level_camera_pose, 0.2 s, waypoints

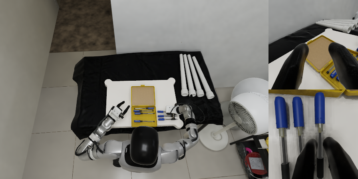R 261 1093 417, -51 83 21, 4 -22 97, 7. L -33 945 407, 63 4 77, 76 13 -63, 28. Camera 1155, 2 88 48, 100 -2 0
R565773354449583521504478597007 L492736352563504577576513437028

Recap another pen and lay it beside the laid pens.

R567775354450584521505478597000 L487736347563501577569454444029
